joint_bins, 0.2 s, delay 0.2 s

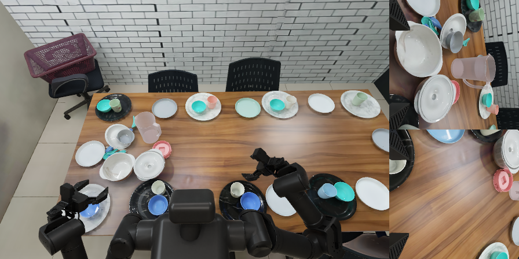R joints 23 -62 -45 -148 -33 73 64, 353 -290 223, 34 47 -81, 85 -52 5, 108. L joints 36 25 82 -146 25 66 -74, 261 461 252, 76 -28 -58, -34 -94 0, 108. Camera -89 -24 1273, 55 0 -84, -1 -100 -1

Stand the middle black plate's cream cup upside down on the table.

129 101 145 132 104 128 106 255 128 128 128 128 128 128 128 255
